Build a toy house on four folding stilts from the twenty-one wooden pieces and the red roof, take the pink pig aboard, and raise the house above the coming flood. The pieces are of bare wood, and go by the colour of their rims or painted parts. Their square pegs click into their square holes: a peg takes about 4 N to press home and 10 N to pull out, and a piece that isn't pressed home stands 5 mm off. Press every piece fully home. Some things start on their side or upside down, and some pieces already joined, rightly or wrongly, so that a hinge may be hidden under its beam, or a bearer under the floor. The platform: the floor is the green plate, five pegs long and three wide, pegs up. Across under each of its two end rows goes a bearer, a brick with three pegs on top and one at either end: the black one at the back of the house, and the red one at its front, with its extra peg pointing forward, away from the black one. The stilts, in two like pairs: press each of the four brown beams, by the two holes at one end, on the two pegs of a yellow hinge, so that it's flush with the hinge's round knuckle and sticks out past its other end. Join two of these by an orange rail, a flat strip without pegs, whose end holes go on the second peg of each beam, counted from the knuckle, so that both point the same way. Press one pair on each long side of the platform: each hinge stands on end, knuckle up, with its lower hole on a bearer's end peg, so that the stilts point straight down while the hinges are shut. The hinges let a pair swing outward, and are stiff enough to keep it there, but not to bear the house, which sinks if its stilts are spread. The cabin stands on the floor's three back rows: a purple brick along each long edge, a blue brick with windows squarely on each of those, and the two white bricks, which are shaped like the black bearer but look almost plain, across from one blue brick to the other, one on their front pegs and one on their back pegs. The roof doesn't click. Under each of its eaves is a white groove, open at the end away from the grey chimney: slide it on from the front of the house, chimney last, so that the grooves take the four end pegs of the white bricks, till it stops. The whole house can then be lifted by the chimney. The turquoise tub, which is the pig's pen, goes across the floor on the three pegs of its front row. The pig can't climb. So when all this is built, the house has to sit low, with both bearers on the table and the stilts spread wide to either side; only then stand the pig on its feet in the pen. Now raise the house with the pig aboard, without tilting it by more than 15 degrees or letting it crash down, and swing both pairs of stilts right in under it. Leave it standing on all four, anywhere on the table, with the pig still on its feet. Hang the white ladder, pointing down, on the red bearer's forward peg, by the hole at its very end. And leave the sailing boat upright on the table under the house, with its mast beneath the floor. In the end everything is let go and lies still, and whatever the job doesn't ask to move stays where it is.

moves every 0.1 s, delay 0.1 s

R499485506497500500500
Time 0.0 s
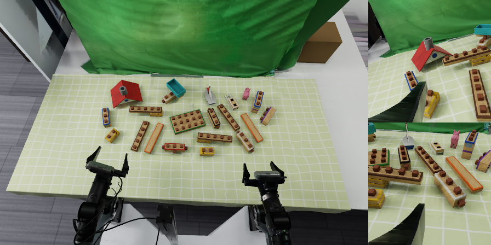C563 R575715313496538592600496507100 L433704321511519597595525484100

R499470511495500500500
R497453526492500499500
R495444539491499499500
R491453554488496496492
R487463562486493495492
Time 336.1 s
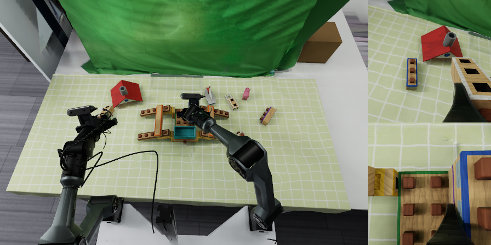C563 R512727375502588547600498500044 L428684352502559581595475516031

R497464490502499501500 L562513546492487445490
R484447493503506515500 L564517543488484446490
R473433499505513528500 L564517541485483447490
R465440502501521540500 L565521537482481449490
R465453501497526546500 L564525534479480451490
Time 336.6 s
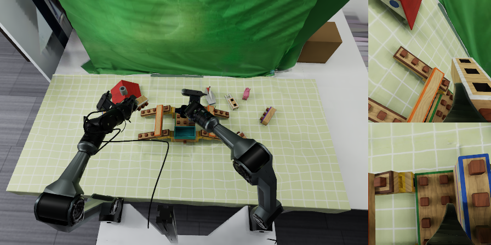C563 R508716373494588547599513490045 L454693370531561572550425542031

R468468499492529547500 L559526527479480457490
R472479497488530546500 L553526522480481462490
R477484497484531544506 L541521516483484471490
R479484498483531543506 L533517512486487478490
R482477502485529539506 L519509507492492487490
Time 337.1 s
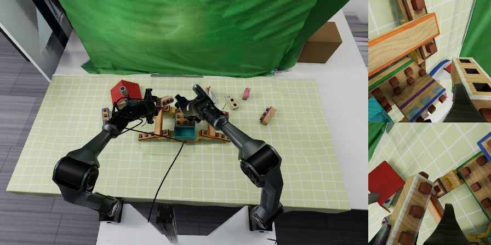C563 R498709371463582544562557446048 L476704379546562564496429571031

R484472504488526536500 L509503504497496493490
R484477509493519527500 L503499502499498497490
R484485513497512518500 L502498501
R488490511500506510500
R493492508502503506500
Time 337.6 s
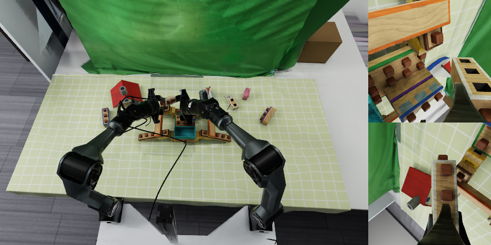C563 R492705373448572546519562424053 L480706380547561563486434574031

R495490506503502504500
R496489506503501503500
R497490505503501503500
R497490505503501502500
R497491504503500502500
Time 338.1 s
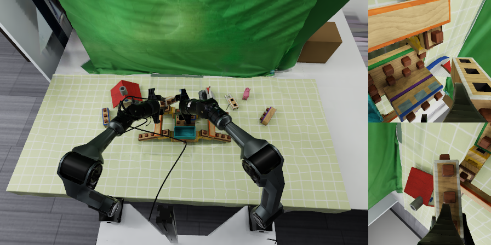C563 R491705374447571547516562424053 L480706380547561563486434574031

R498493503
R498495502
R499497501
R500498500
hold
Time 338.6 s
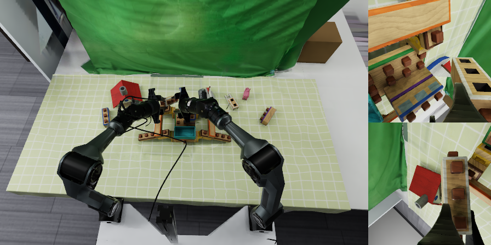C563 R491704375446569548515564425053 L480706380547561563486434574031

hold
R498501504501501500500
R495502508
R493502511501502499500
R491504511501503498500
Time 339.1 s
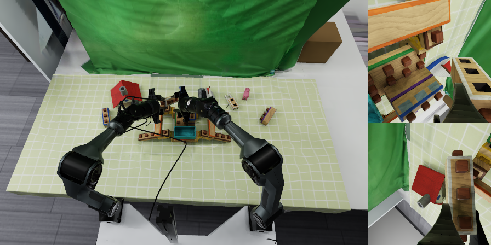C563 R490703376446568549514565426053 L480706380547561563486434574031

R489510510
R488515510
R487519509
R487519509
R489515507
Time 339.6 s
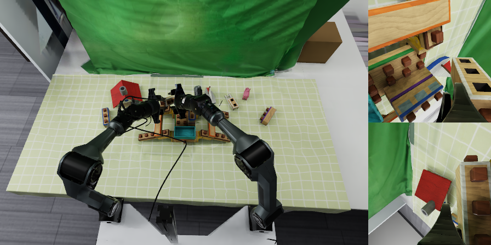C563 R486707382448568551513566426053 L480706380547561563486434574031

R491511506
R494507503501500500494
R496504501501500500494
R498503500
R499505498
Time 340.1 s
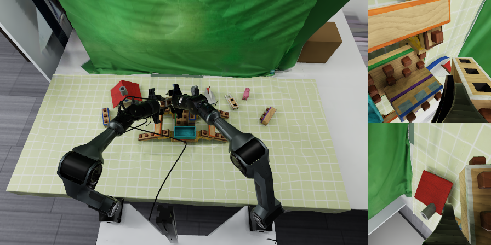C563 R484709384447567552512566426048 L480706380547561563486434574031

R499505498
R499505498
R499505498499499498460
R500505498499499499460
R500503499499500499467
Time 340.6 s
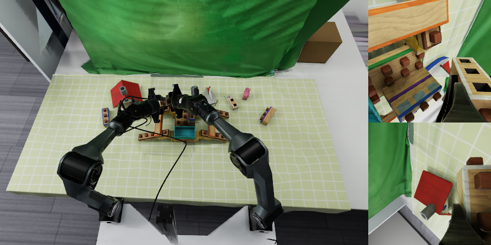C563 R483709384448568552513566426032 L480706380547561564486434574031

R500502499499500499469 L500501499
R500502499499500500469
R501502500499500500469
R500502500
R500502499
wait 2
L500501499500500500515
L500500499500500500515
L500500499500500500512
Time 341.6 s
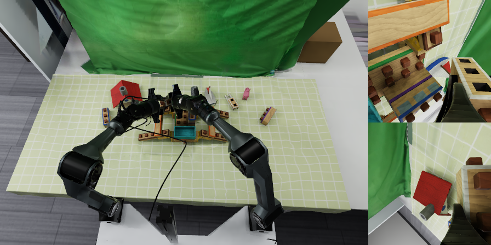C563 R483710384448568551514566426031 L480706380547561564486434574038

R500497500
R499495500
R499495500
R500495501
R500495501
R500496501 L497497496
R500496500 L494494493
R500496500 L488486484
R500496500 L483480478
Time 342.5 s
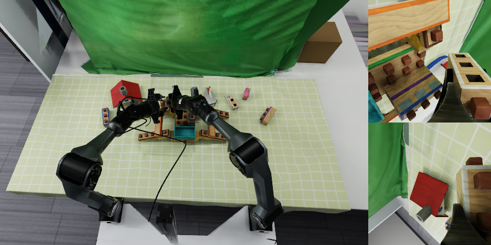C563 R483711383448569550514565426031 L479704379548561563486434574045

R500497500 L486485483
L491493491
L496500497
L497502499
L497501499
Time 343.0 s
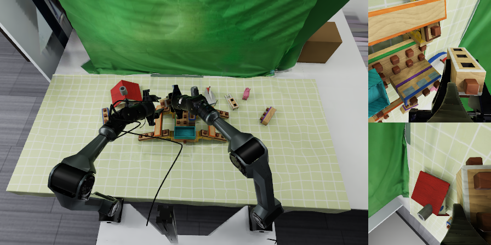C563 R483711383448569551514566426031 L476700374548561563486434574045

L497501499
L498501500
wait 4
R510490509507496496490 L489494491502503505500
R519478518513493494490 L479489482504505509500
R536464530522488488490 L461492474510511523500
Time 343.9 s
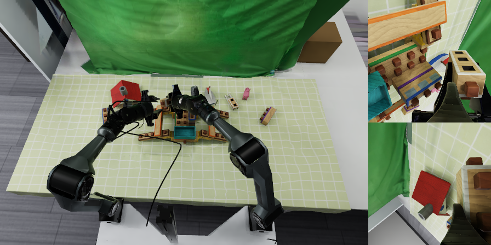C563 R484709384448568552517567428031 L473699373547562563488433574045

R549454538528485484490 L449499471515517536500
R562470536528482477490 L442506468517522545500
R570489530525480471490 L440510466516524549500
R572518517518480468490 L441512463512525550500
R572539507512480466490 L443513461510525551500
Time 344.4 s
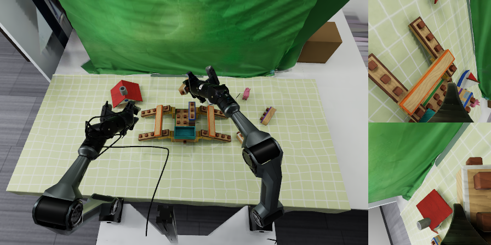C563 R507698396453563562550577460031 L451699360530567568540427555045

R571548498507479467490 L445515459506525552500
R570547494506478469490 L447517458504525552500
R569543488505477470490 L454517461500523547500
R569541483504476471490 L460516464498521542500
R568540477503474472490 L469512471497516534500
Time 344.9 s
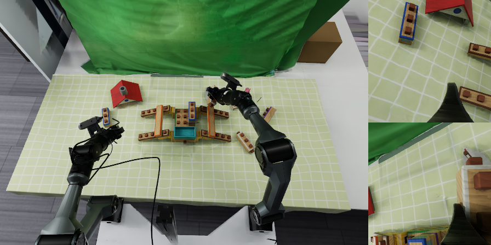C563 R537717393465576555586549487031 L429705343505573568592470526045

R567540474503473474490 L476510477497513527500
R567536469503470474490 L486505487498508516500
R567532467504468474490 L493502495499504508500
R560525469506469477490 L498500499500502503500
R553521472506471479490
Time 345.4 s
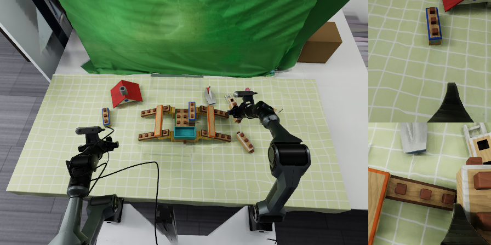C563 R564731380475585546596515525031 L421709336493574567599498513045

R533523483504480487490
R516527492502489493490
R505521497501496498490
R502516498
R501510498
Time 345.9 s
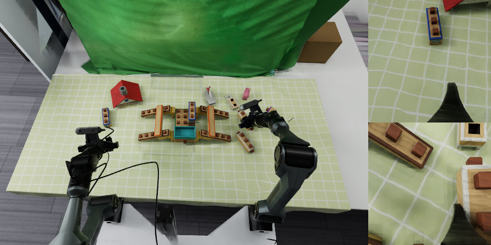C563 R575738375478586546589499546031 L421709335493574567599499512045

R501508498
R501508497
R501508497
R501507497
R501504498
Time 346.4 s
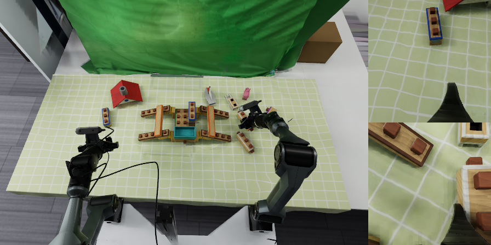C563 R575740374478586546589499546031 L421709335493574567599499512045

R500502499
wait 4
R498503500
R498506501
R498509499499499500490
R498512497498499500490
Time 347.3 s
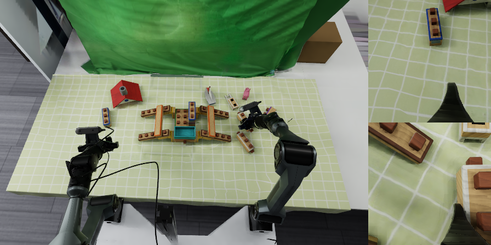C563 R575742374477587544589500546031 L421709336493574567599499512045

R498508498
R499504499
R499504499
R499504499
R499504499
R499504499
R499504499
R500503499
R500503499
R501503499
R501503499500500500515
R501503499500500500515
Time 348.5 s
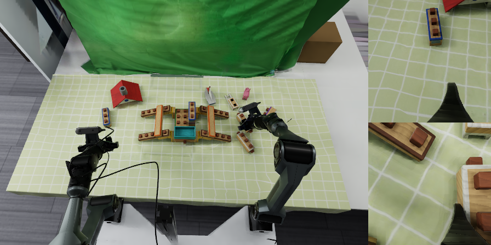C563 R575743374477587544589500546032 L420709336493574567599499512045

R500502499500500500512
R499496501
R503481496
R506466492
R514451499500511501500
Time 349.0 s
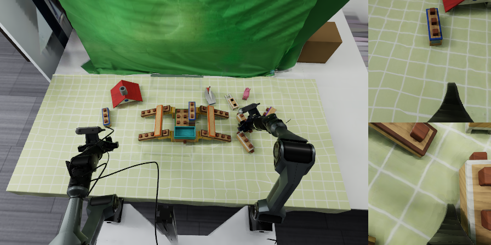C563 R575743373477587543589500546044 L420709336493574567599499512045

R521444509500520501500
R527452515499531501507
R532462515498536500507
R534472514499540500510
R535478512500542500507
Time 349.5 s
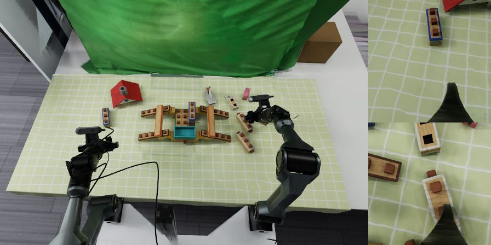C563 R584729375492589545599502514052 L420709336493574567599499512045

R536482512503543499510
R538486512504543499507
R535496508504539498509
R532504503504536498507
R524512504503525498500
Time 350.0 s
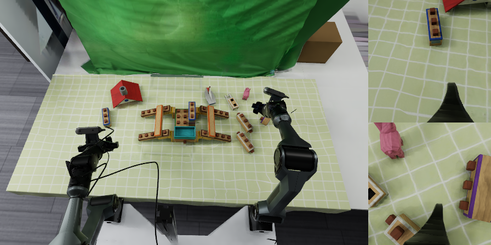C563 R598726378519588543590501457067 L420709336493574567599499512045

R517515506503515498500
R511508506502506498500
R506500506502502498500
R503495505
R503493504
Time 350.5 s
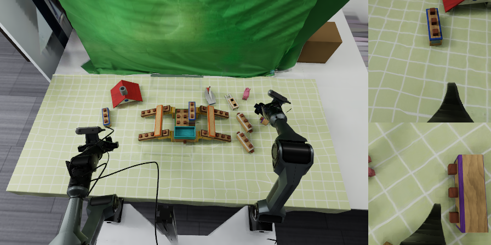C563 R602733379528588539582500442069 L420709336493574567599499512045

R502493504
R502493504
R502493504
R502494503
R501495502
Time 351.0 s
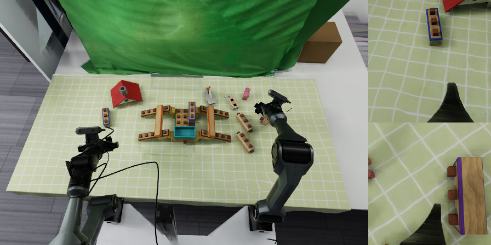C563 R603732379529587540582499442069 L420709336493574567599499512045

R501497501
R501498500
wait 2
R503507503
R505515507
R506522509
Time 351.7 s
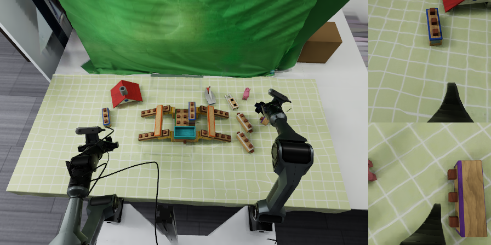C563 R603732380529587540582499442069 L420709336493574567599499512045

R507527510
R506526509
R505523508
R504518506
R504514505
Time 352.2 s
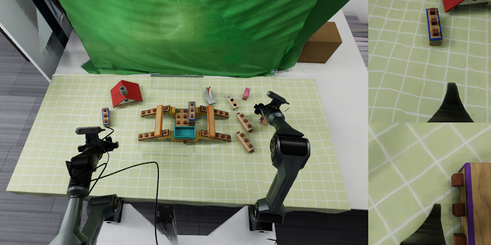C563 R605740383530587540582499442069 L420709336493574567599499512045

R503509504501500501492
R502506503501500501492
R501505502
R501505501
R501505500
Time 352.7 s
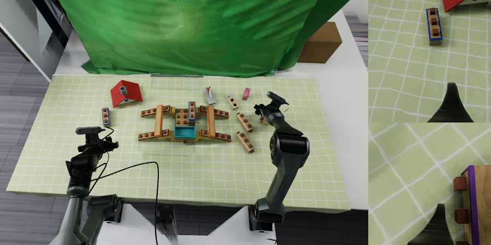C563 R606742384529586541582500442062 L420709336493574567599499512045

R501505500
R501504500500500500460
R501503499500500500460
R500502499500500500460
R500501499499500500460
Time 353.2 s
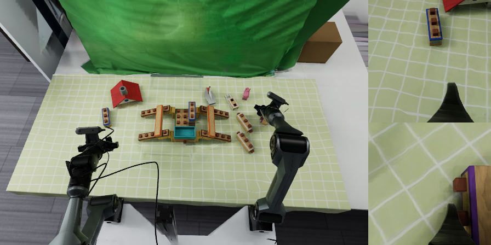C563 R606743384529586541582500442042 L420709336493574567599499512045

R500502499499500500460
R500501499499500500460
hold
hold
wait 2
R497484499
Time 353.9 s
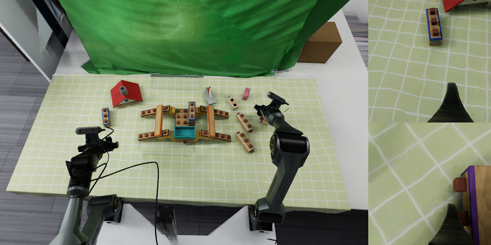C563 R606743384529586542582500442042 L420709336493574567599499512045

R494466499500500501490
R470454504502496508490
R447445511506492514490
R426452511506488520490 L514498508497509498509
R415461506504485522490 L528497516493518497509
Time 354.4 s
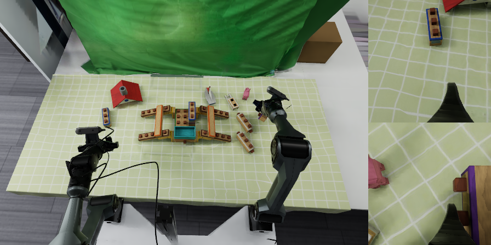C563 R597732385519589542583509444042 L421709336493574567599499511047

R412472496501483523490 L547490526493530495512
R411477490499482524490 L561488530492537492508
R411476486500482525490 L570484531496541491512
R412473485501481525490 L573481530499543489509
R413466484503481525490 L573477529503542488512
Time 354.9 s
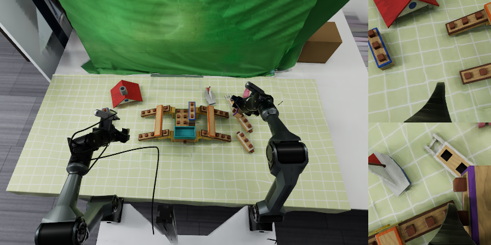C563 R562725384479589541585537463043 L440705346525579556595491470067

R415462482504480525490 L573472528507542487508
R418455481506481526490 L573468527512541485512
R420450480508481527490 L572465525516540484509
R425442480510482527490 L570460524520537482512
R428436479512483527490 L568457523523535481509
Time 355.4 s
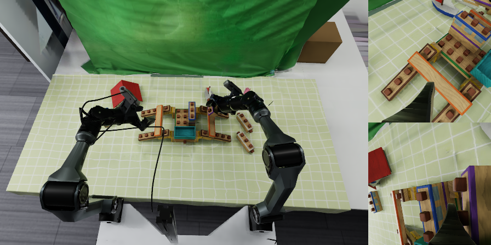C563 R528712378440572535572568486043 L468695358565564540562485423086

R439435481513485525490 L560457520524531481511
R447435482513487523490 L552459517525527481507
R461443485512490519490 L543471512518519485500
R470450487510492516490 L537482508512512489500
R482465490508495510490 L524490503505507493500
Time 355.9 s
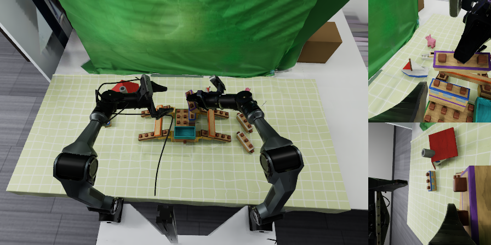C563 R507693374416545531549587507043 L489683367589537528530501405099

R490476493505497506490 L514492500502504496500
R494483494504498503490 L507493499501502497500
R496486494503498502490 L505493499501502498500
R496487494503498502490 L505494499501502498500
R496487494503498502490 L504494499501502498500
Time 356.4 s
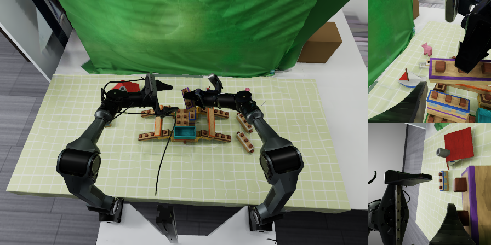C563 R504689373414539531544589511043 L492682368590534526527502404099

R497489495 L504495498
R498493497 L503497498
R499497499 L502498497
L501499498
hold
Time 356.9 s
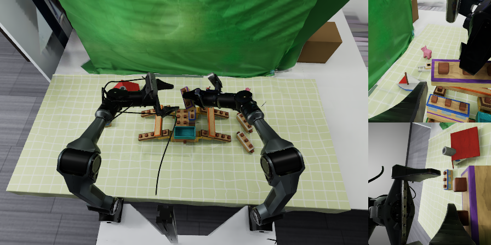C563 R503686372412537531543589514043 L493681368591532525526503403099

hold
hold
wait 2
L508503503500501499500
L515505505
L520507507
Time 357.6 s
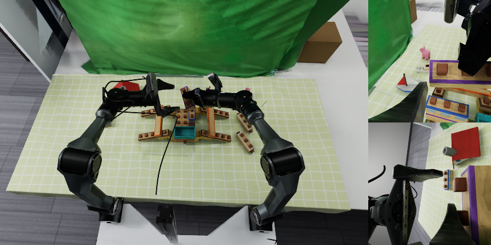C563 R503685372412537531543589514043 L495681368592532524524502403099

L521507508
L519507510
L518506510
L514505509
L512507507
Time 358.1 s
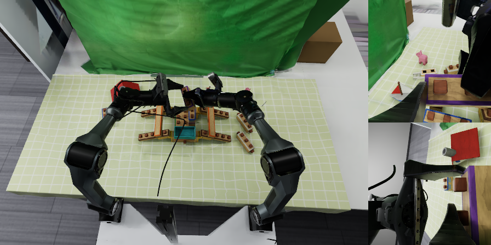C563 R504685372413537531543589514043 L503683369593530523523503403099

L507508505
R498500498 L504508503
R497500498 L502508502
R497500498 L502508502
R498500498 L501508502
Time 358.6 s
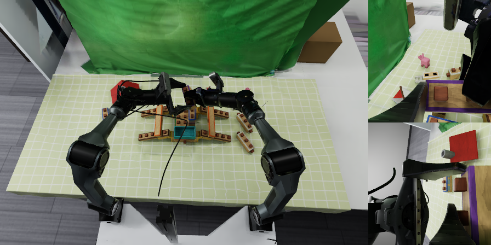C563 R504686373413537532543589514043 L505682371592530524524504403099

R498499497 L501507501498500501460
R497499497 L501506500498500500460
R497498496 L500504500498500500460
R497497496 L499504500498500500460
R497498496 L499504500498500500460
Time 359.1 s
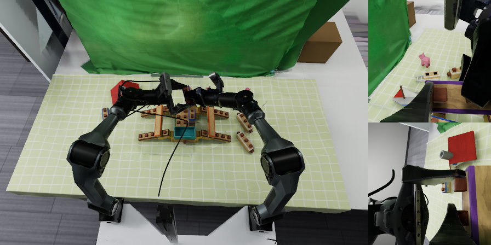C563 R505686373413538533544589513043 L506683371592530524524504403086

R498498496 L499504500
R498498497 L499504500
R498498497 L499504500
R498498497 L499504500
R498498497 L499504500
R498498497 L499504500
R498498497 L499504500
R498498497 L499504500
R498498497 L499504500498500500514
R498499497 L499504500498500500514
R498498497 L499504500498500500512
R500498499 L499504500
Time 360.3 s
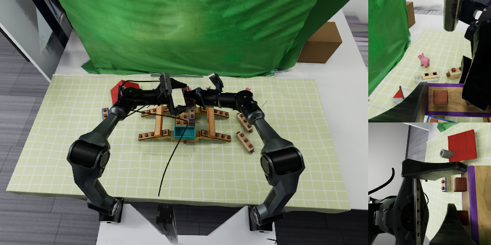C563 R504687373413538532544589513043 L506683371592530524524504403098

R500498499 L499503500
R500498499 L499503501
R500498499 L499504501
L499504500
L490501498
L481498495
L467494491
R502499503 L456489487
R506500508500504499490 L464490491
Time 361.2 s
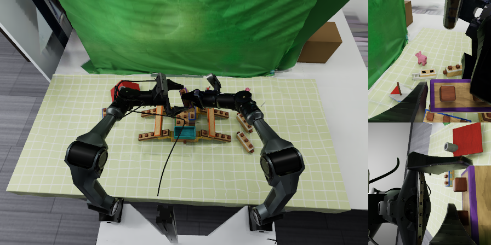C563 R501685369411537527542589516043 L502683368593530521522499402099

R512505514498507499490 L475489498505498502500
R515509519497508498490 L485491501506498502500
R513511518497508498490 L492489498506499502500
R509511515498506498490 L495487497506500501500
R506512510498504498490 L496487497506500501500
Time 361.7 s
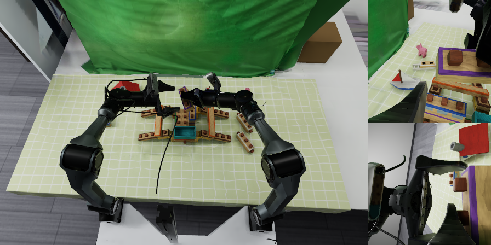C563 R502682370411535529541590517043 L494684368592532522524497403099

R503510506498502498490 L497488498505500500500
R501508503 L498492499503500500500
R500504501 L499495500
R500501501 L499497500
L500498500
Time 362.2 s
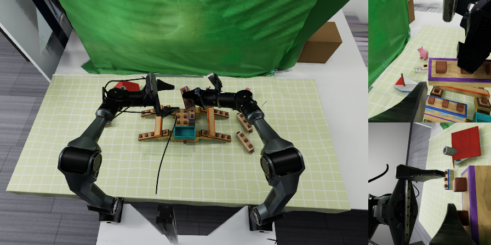C563 R503685372412537530543589514043 L494681367592531523524501403099

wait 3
L508500503
L515502506
L520506509
L523511510
L523513510
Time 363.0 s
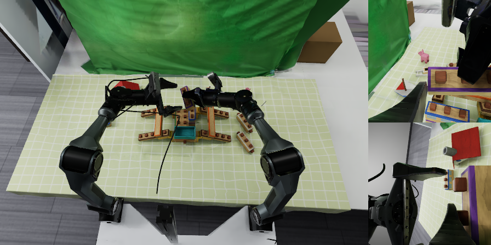C563 R503685372412537531543589514043 L497680368592531523523504403099

L522511510
L518509508
L515508507
L510506506
L506505505
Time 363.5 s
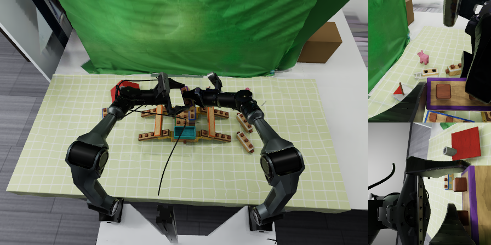C563 R503685372412537531543589514043 L504683370592532523523504403099

L504505504
L503505503
L503505503
L503505503499499499460
L503504503499500499460
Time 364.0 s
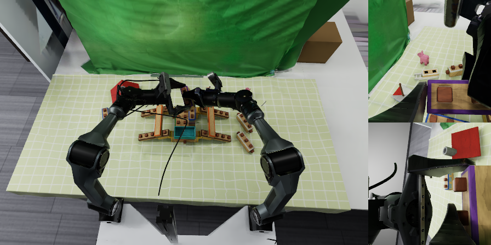C563 R503685372412537531543589514043 L505683371592532523523503403097

L502503501499500500460
L501502501499500500460
R498499498 L501501500500500500460
R499499498 L500502500
R499499498 L500501500
R499499499
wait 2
R500499499500500500515
R500499499500500500515
